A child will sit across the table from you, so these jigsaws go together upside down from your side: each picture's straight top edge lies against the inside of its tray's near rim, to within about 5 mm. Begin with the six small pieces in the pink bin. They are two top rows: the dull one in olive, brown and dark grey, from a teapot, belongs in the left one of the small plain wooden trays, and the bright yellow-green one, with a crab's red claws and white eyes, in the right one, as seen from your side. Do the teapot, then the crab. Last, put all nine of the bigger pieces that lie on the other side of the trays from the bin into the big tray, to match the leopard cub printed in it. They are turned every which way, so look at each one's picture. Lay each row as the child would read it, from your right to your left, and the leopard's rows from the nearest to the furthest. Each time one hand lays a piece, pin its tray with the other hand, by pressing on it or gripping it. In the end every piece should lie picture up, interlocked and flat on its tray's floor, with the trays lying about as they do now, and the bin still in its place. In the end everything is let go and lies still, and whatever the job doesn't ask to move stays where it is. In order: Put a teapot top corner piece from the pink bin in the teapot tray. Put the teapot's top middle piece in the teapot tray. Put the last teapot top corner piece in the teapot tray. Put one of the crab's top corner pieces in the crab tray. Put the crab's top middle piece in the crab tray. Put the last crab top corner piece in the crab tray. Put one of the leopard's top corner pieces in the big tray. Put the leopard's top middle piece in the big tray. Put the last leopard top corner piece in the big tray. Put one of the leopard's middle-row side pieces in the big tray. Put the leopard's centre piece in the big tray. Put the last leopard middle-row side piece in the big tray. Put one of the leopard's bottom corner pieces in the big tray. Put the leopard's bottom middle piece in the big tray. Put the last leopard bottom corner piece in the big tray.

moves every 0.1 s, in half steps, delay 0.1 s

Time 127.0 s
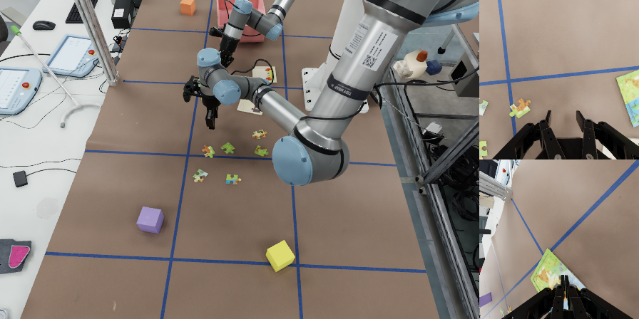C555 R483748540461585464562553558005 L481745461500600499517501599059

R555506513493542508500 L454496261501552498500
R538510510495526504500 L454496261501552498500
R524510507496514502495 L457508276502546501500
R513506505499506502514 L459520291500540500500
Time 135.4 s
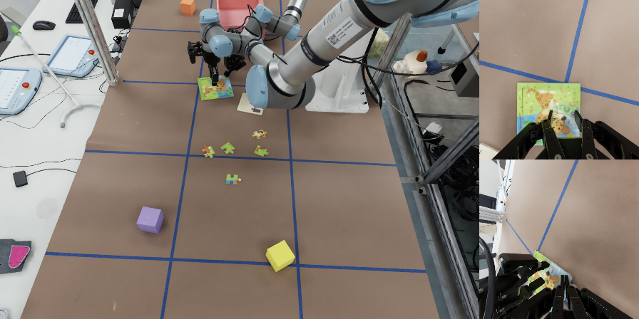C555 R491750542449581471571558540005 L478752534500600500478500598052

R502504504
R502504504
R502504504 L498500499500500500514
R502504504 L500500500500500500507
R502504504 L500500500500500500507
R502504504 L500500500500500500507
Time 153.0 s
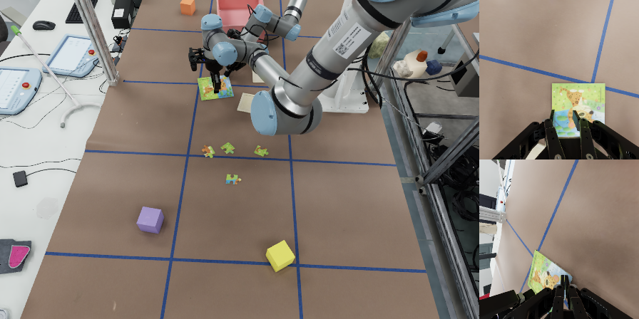C555 R491750542449581471571558540005 L482746512500600500480500598045

R502504504 L539494270500516500500
R502504504 L539496266500518500500
R502504504 L540496264500518500500
R502504504 L542496265500518500500
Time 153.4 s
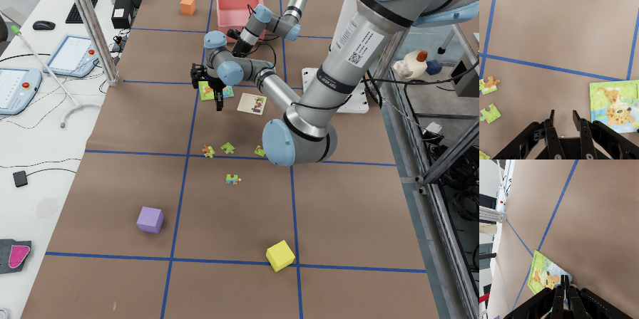C555 R491750542449581471571558540005 L487745485500600500487500599045

R502504504 L542496265500518500500
R502504504 L542496265500518500500
R502504504 L542496265500518500500
R502504504 L542496265500518500500
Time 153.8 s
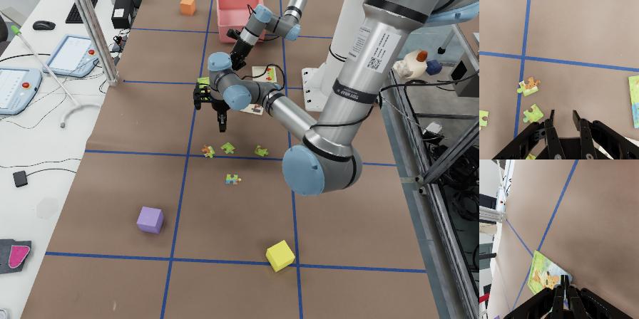C555 R491750542449581471571558540005 L491745457500600500494500600045

R502504504 L542498265500518500500
R502504504 L542498265500516500500
R502504504 L540508285500514500500
R502504504 L537516302500512500500
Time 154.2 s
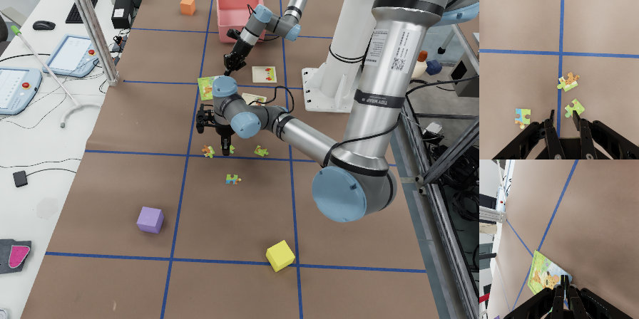C555 R491750542449581471571558540005 L496745429501600500502500600045

R502504504 L529530346500510500500
R502504504 L521542385500506500500
R502504504 L515544423
R502504504 L508542454
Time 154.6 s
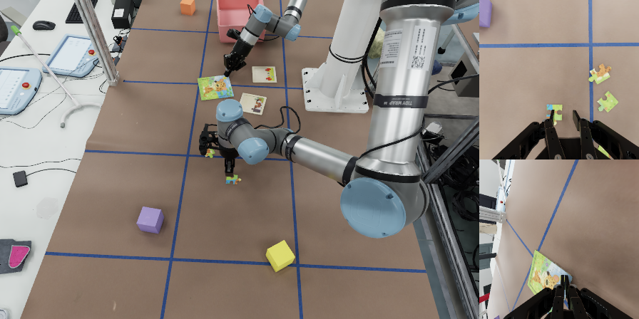C555 R491750542449581471571558540005 L499748409500600500506500600045

R504504505 L506532474
R502504504 L505524487
R502504504 L504516493
R502506504 L503512495
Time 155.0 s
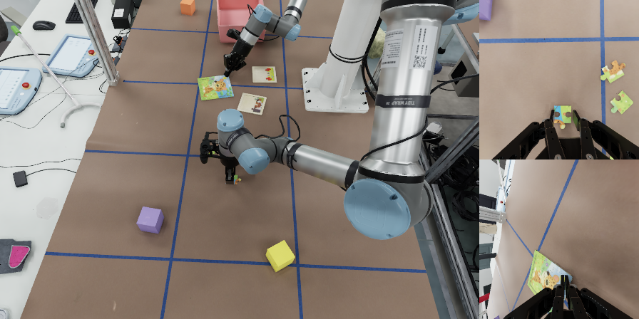C555 R491750542449581471571558540005 L500752405500600500506500600045

R502506504 L504508498
R502506504 L503504499
R502504504
R502504504
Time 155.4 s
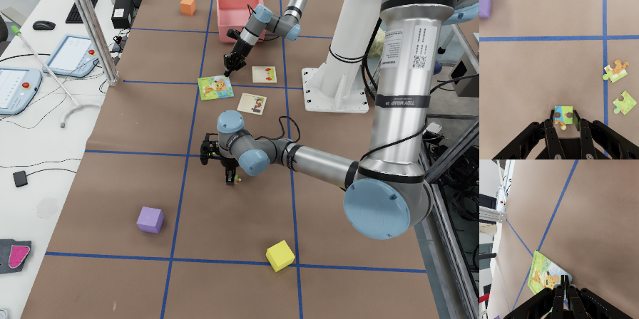C555 R491750542449581471571558540005 L500753405500600500506500600045

R502504504
R502504504
R502504504
R502504504
R502504504
R502504504
R502504504
R502504504
R502504504
R502504504 L500500500500500500490
R502504504 L500500500500500500490
R502504504 L500500500500500500490
R502504504
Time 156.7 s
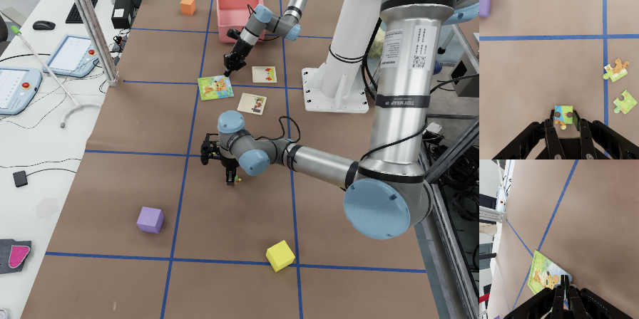C555 R491750542449581471571558540005 L500753405501600500506500600042

R504504505
R502504504
R502504504
R502506504
R502506504
R502506504
R502504504
R502504504
R502504504
R502504504
R502504504
R502504504 L499486502
R502504504 L500472504
R502504504 L493454540500486500490
R502504504 L486440575500474500490
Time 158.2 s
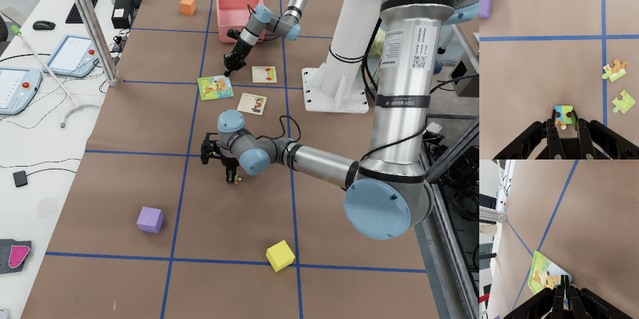C555 R491750542449581471571558540005 L500752405501600500506500600038

R502504504 L478448629500446500490
R502504504 L471458673500422500490
R502504504 L467474703500402500490
R502504504 L465484723500390500490
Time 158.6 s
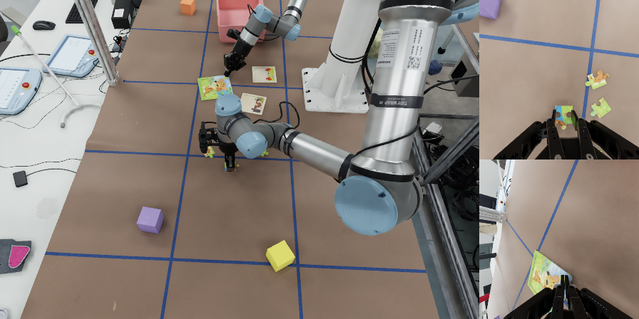C555 R491750542449581471571558540005 L498746418501600500487500599038

R502506504 L465490732500384500490
R502504504 L463496735500380500490
R502504504 L464498736500378500490
R502504504 L463500738500378500490
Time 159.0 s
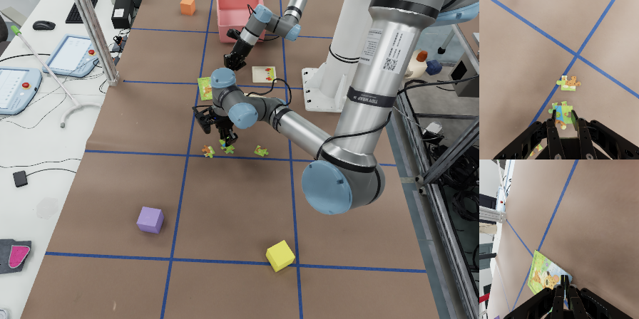C555 R491750542449581471571558540005 L494745445501600500443500582038

R502504504 L463500738500378500490
R502504504 L463500738500378500490
R502504504 L462498740500378500490
R502504504 L462498740500376500490
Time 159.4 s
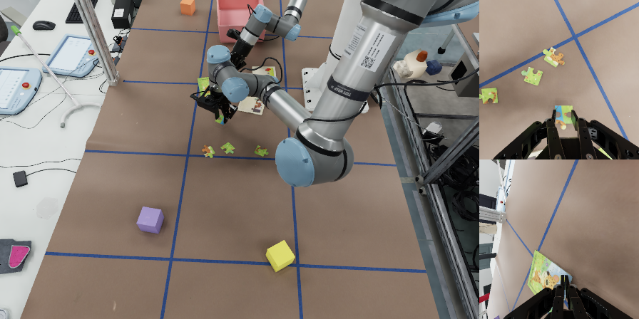C555 R491750542449581471571558540005 L489745473500600500410500544038

R502504504 L465504727500386500490
R502504504 L468510715500398500490
R502504504 L475522678500424500490
R502504504 L480532641500446500490
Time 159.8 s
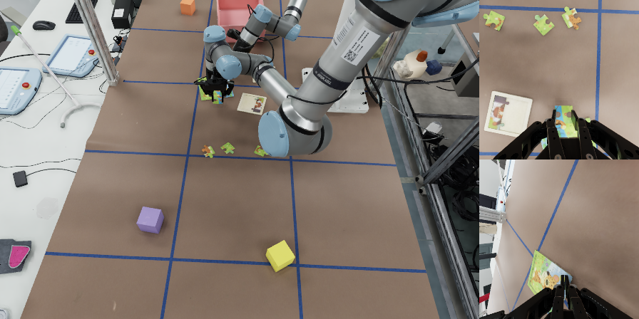C555 R491750542449581471571558540005 L484746500500600500400500497038

R502504504 L488536597500468500490
R502504504 L493536560500482500490
R502504504 L496528535500492500490
R502504504 L499520518
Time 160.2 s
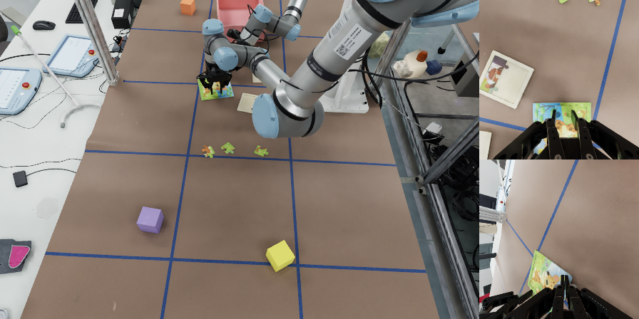C555 R491750542449581471571558540005 L482750513500600500402500480038

R502504504 L500512512
R502506504 L500508507
R502504504 L501506505
R502504504 L500504504
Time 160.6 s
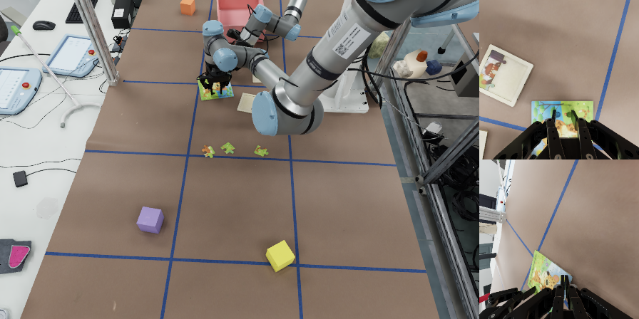C555 R491750542449581471571558540005 L482752514500600500402500479038

R502504504 L500502504
R502504504
R502504504
R502504504
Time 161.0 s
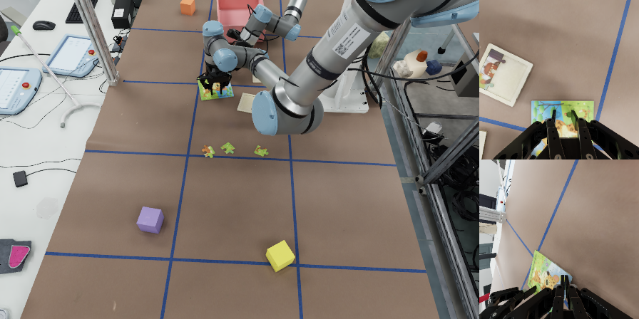C555 R491750542449581471571558540005 L482752515500600500402500479038

R502504504
R502504504
R502504504
R502504504
R502504504
R502506504
R502504504
R502504504 L500500500500500500514
R502504504 L500500500500500500507
R502504504 L500500500500500500507
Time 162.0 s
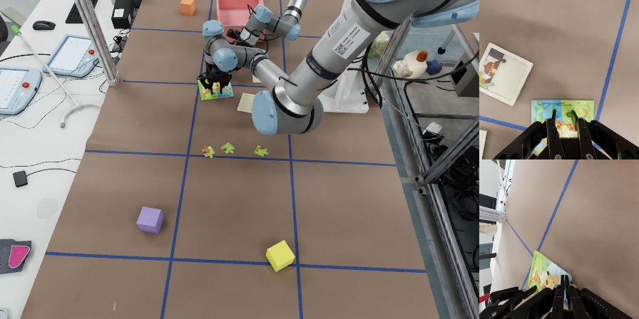C555 R491750542449581471571558540005 L482752515500600500402500479038

R502504504 L500500500500500500507
R502504504
R502506504
R502504504
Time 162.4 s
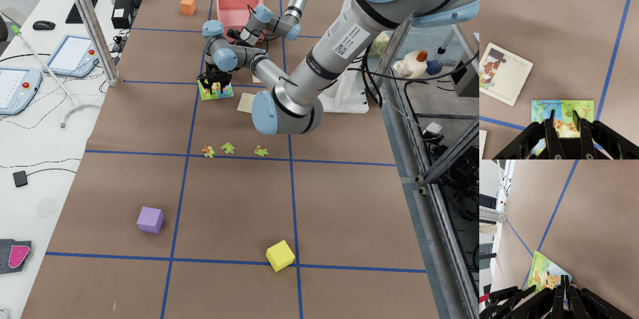C555 R491750542449581471571558540005 L482752515500600500402500479045

R502504504
R502504504
R502504504
R502506504
R502506504
R502504504
R502504504
R502504504
R502504504 L500494500
R502504504 L501488498498498499500
R502506504 L501490498
R502504504 L500490500
R502504504 L500494500500498500460
R502504504 L497498501500498500460
R502504504 L497500501502498501460
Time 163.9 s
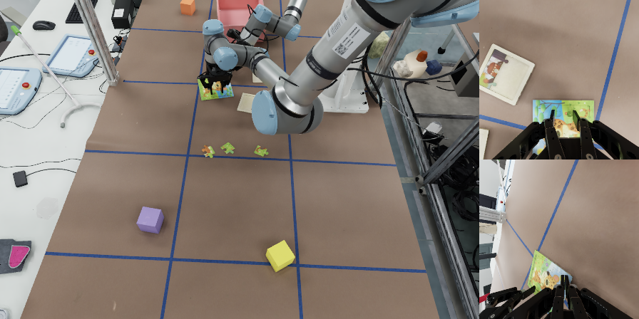C555 R491750542449581471571558540005 L483751515501600500402500479044

R502504504 L497502501
R502504504 L498504499500500500471
R502504504 L498504499500500500485
R502506504 L500506496500500500495
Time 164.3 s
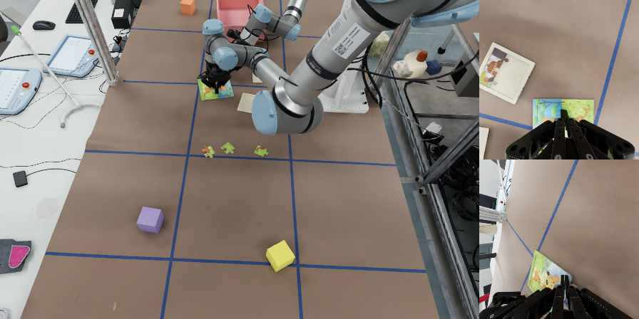C555 R491750542449581471571558540005 L483751516500600500402500478004

R502504504 L499506497500500500495
R502504504 L499504497
R502504504 L500506496
R502504504 L501506494
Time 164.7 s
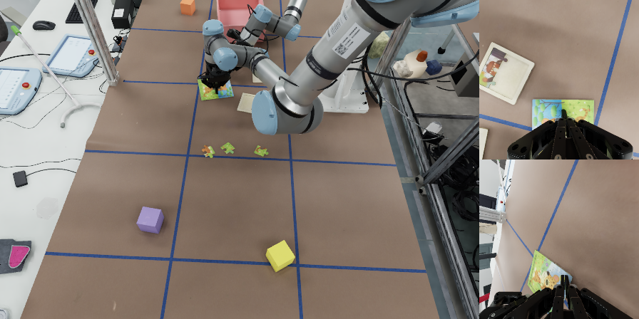C555 R491750542449581471571558540005 L482752515500600500402500478000

R502504504 L501506494
R502506504 L501506494
R502504504 L501504494
R502504504 L502504492
R502504504 L503504490
R502504504 L503504490
R502504504 L504502493
R502506504 L503502495
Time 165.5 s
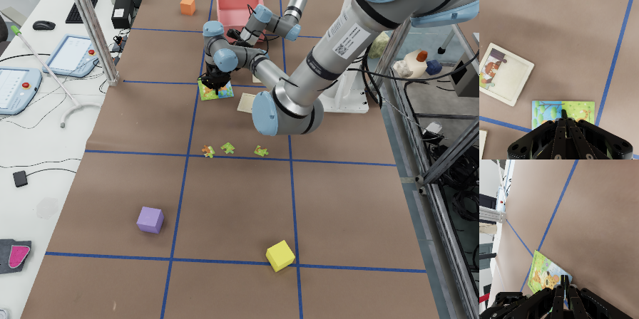C555 R491750542449581471571558540005 L483752515500600500402500478000

R502506504 L502500497
R502504504 L500492500
R502504504 L499484502
R502504504 L499484502
R502504504 L498484503
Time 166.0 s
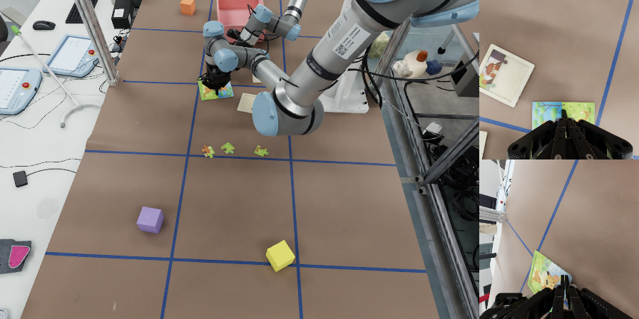C555 R491750542449581471571558540005 L483752514500600500402500478000

R502504504 L497488505500500500540
R504506505 L494490506500500500540
R502506504 L494492506499500502540
R502504504 L494494506502500501540
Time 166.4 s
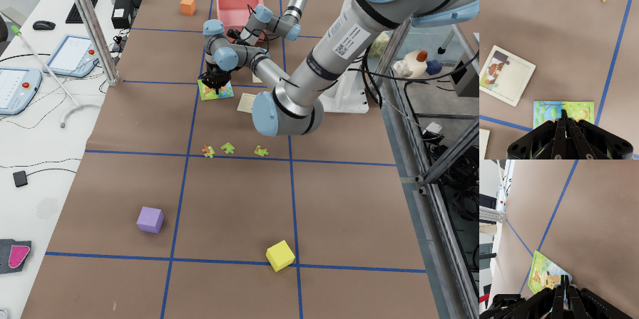C555 R491750542449581471571558540005 L483751514501600500402501478008

R502504504 L495498504502500501529
R502504504 L496498502502500501515
R502504504 L498498503500500500505
R502506504
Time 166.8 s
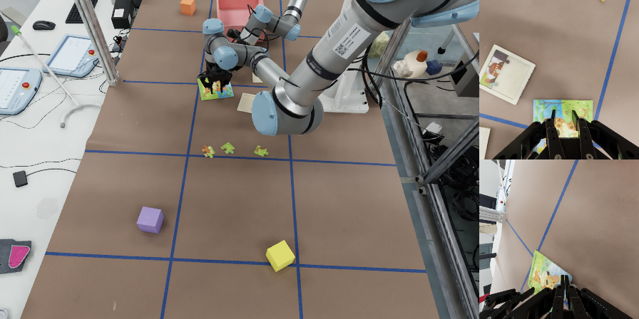C555 R491750542449581471571558540005 L483750515500600500402500478042

R502506504
R502506504
R502504504
R502504504
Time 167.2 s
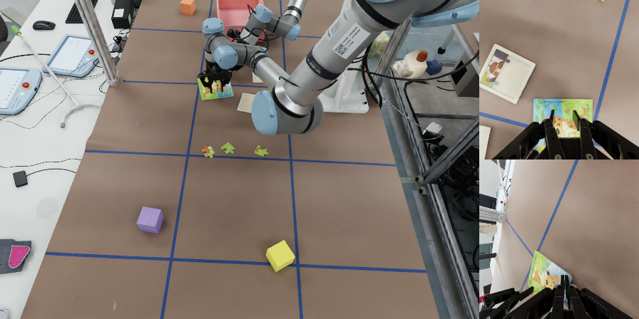C555 R491750542449581471571558540005 L483750515500600500402500478045

R502504504
R502504504
R502504504
R502504504 L500490496
R502504504 L501480491
R504504505 L508470458502496501500
R502504504 L514464425502490501500
R502504504 L524472375500480500500
R502506504 L530478337500470500500
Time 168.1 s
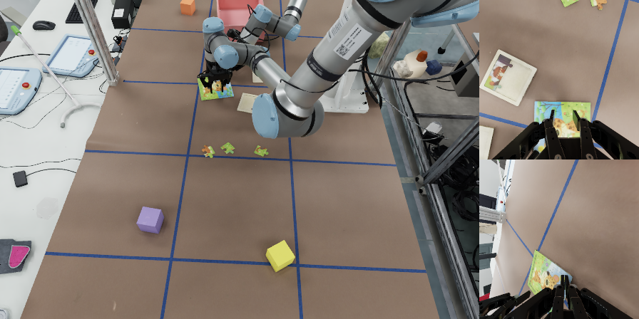C555 R491750542449581471571558540005 L483747511500600500403500477045

R502506504 L536486306500462500500
R502506504 L539490289500458500500
R502506504 L543494280500456500500
R502504504 L543496275500454500500
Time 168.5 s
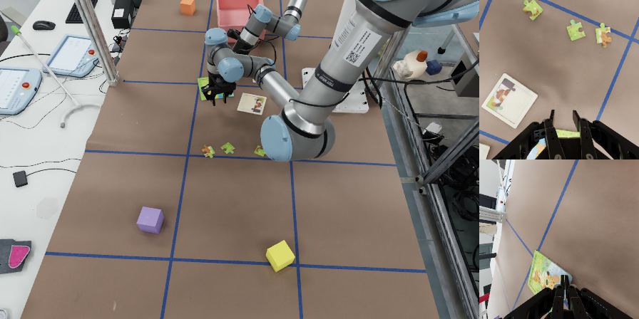C555 R491750542449581471571558540005 L487745490500600500407500463045

R502504504 L543498275500454500500
R502504504 L543498275500454500500
R502504504 L541508295500458500500
R502504504 L537518313502464501500
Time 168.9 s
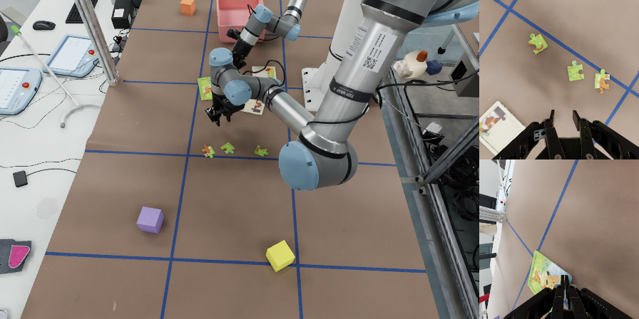C555 R491750542449581471571558540005 L491745466501600500415500448045

R502504504 L530532358502474501500
R502504504 L522542395502482501500
R502504504 L514542432500488500500
R502504504 L510538459500494500500
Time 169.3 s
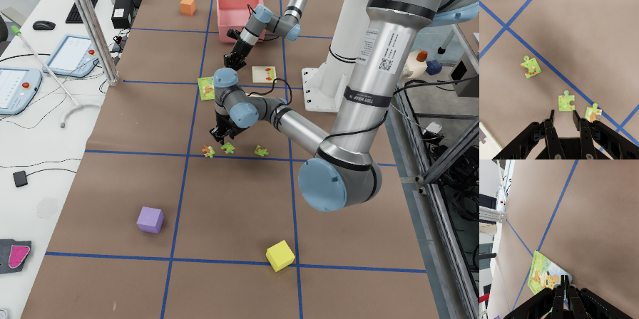C555 R491750542449581471571558540005 L495749444500600500423500436045

R504504505 L504530477
R504504505 L504522489
R502504504 L503516495
R502504504 L504512498
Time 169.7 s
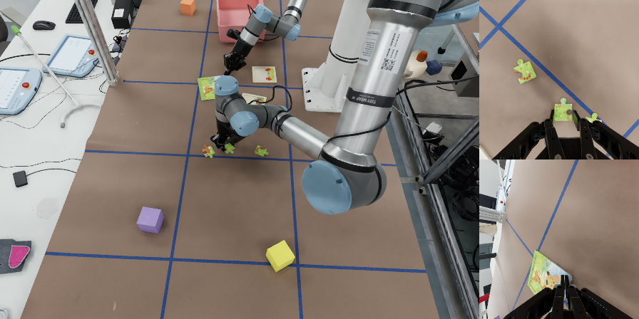C555 R491750542449581471571558540005 L496752441500600500424500435045

R502506504 L504508498
R502506504 L503506499
R502506504 L503504499
R502506504 L503504499
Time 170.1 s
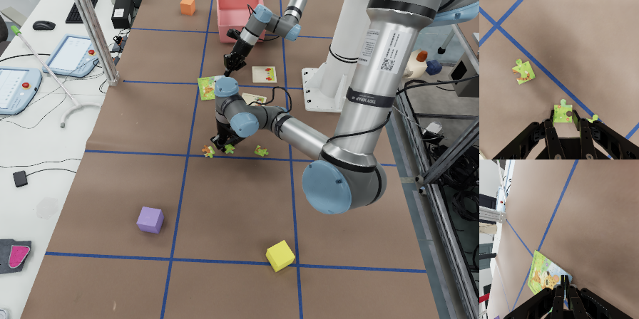C555 R491750542449581471571558540005 L496753441500600500424500435045

R502506504 L503502499
R502504504
R502504504
R502504504
R502504504
R502504504
R502504504
R502504504
R502504504
R502504504 L500500500500500500490
R502504504 L500500500500500500490
R504504505 L500500500500500500490
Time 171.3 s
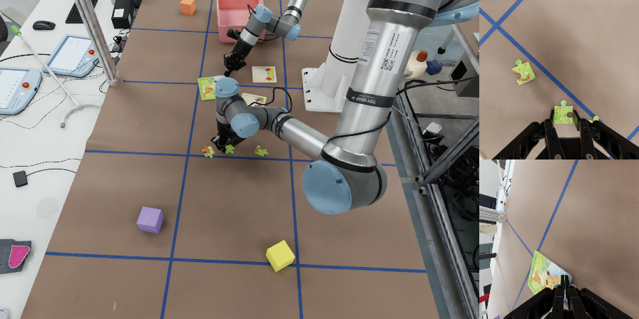C555 R491750542449581471571558540005 L496753440500600500424500435045

R504504505
R502504504
R502504504
R502506504
R502506504
R502506504
R502506504
R502504504
R502504504
R502504504
R502504504
R502504504
R502504504 L499488502
R502504504 L498474503
R502504504 L489454535500490500490
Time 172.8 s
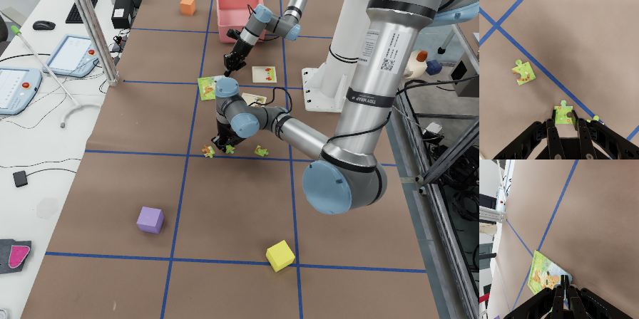C555 R491750542449581471571558540005 L496753441500600500424500435039

R502504504 L480438567500482500490
R502504504 L463446620500464500490
R502504504 L450456665500448500490
R502504504 L441470697500434500490
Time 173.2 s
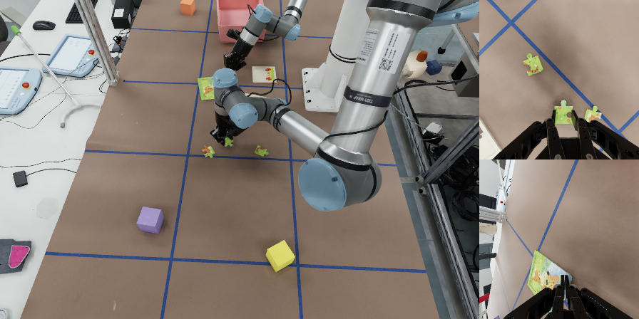C555 R491750542449581471571558540005 L494748448500600500429500430039

R502504504 L436484717500426500490
R502504504 L435492728500422500490
R502504504 L434496732500420500490
R502504504 L433498734500418500490
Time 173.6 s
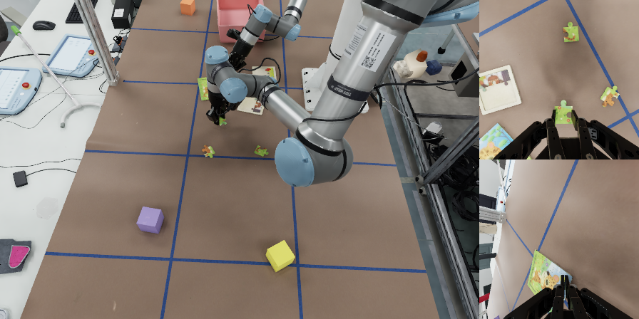C555 R491750542449581471571558540005 L487745472500600500452500412039

R502504504 L434498737500418500490
R502504504 L434498737500418500490
R502504504 L434498737500418500490
R502504504 L438504723500424500490
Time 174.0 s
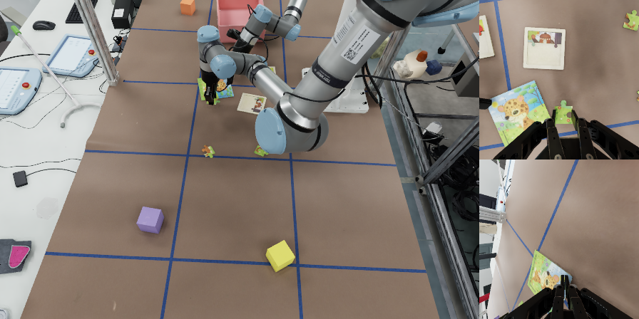C555 R491750542449581471571558540005 L478745500500600500485500401039

R502504504 L443510710500432500490
R502504504 L455520668500450500490
R502504504 L465530632500464500490
R502504504 L478534589500480500490
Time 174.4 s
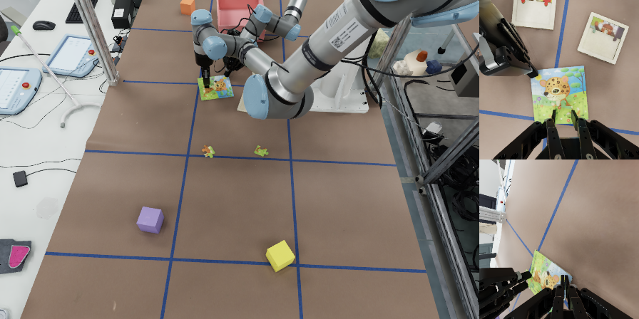C555 R491750542449581471571558540005 L471747524500600500513500401039

R502504504 L487536555500488500490
R502504504 L494528531
R502504504 L499520518
R502504504 L500512512
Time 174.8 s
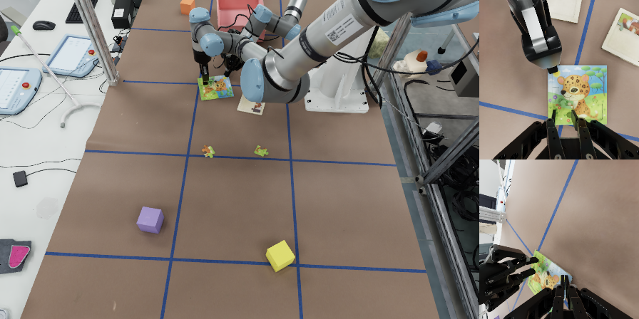C555 R491750542449581471571558540005 L469751532500600500520500402039

R502504504 L500508507
R502504504 L501504505
R502504504
R502504504
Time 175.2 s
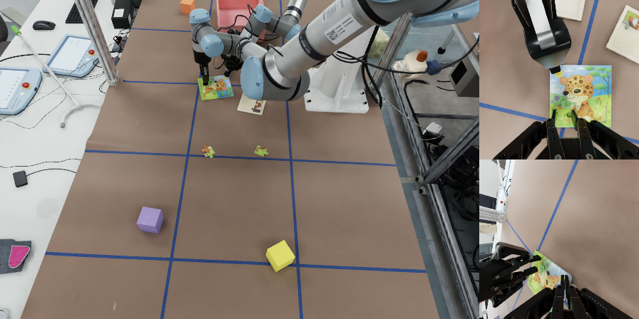C555 R491750542449581471571558540005 L469752533500600500521500402039

R502504504
R502504504
R502504504
R502504504
R502504504
R502504504
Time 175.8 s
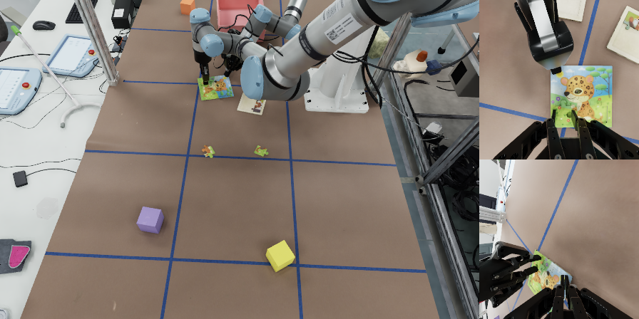C555 R491750542449581471571558540005 L469752534500600500520500402039

R502504504 L499502495
R502504504 L499502495
R502504504 L499502497
R502504504
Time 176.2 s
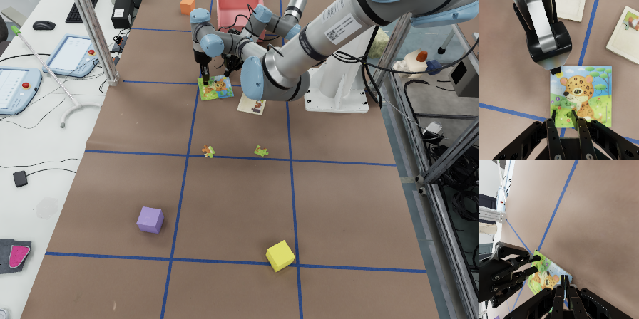C555 R491750542449581471571558540005 L469752533500600500520500402039

R502504504
R502504504
R502504504 L498500499
R502504504
R502506504
R502504504
R502504504
R502504504
R502504504
R502504504
R502504504
R502504504
R502504504
R502504504
R502504504
R502504504
R502504504
R502504504
R502504504
R502506504 L500500500500498500514
R502504504 L500500500500500500508
R502504504 L500500500500500500508
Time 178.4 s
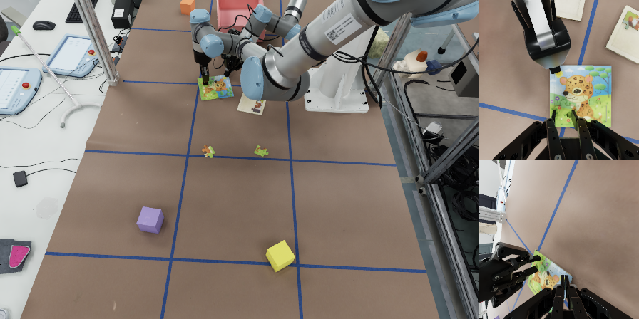C555 R491750542449581471571558540005 L469752533500600500521500402039

R502504504 L500500500500500500508
R502504504
R502504504
R502504504
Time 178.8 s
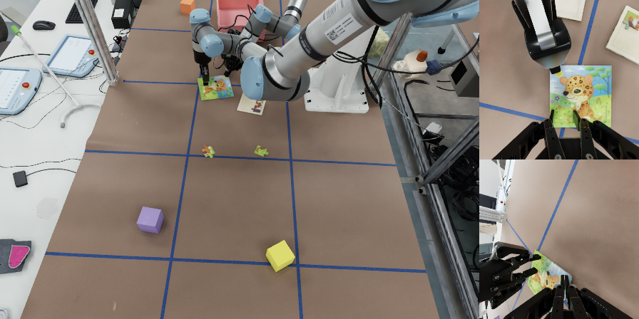C555 R491750542449581471571558540005 L469752533500600500521500402046

R502504504
R502504504
R502504504
R502504504
R502504504
R502506504
R502504504
R502504504
R502504504 L500486496
R502504504 L500474493
R502504504 L503460455500512500500
R502504504 L505450420500522500500
R502504504 L511458365500544500500
R502504504 L516466324500564500500
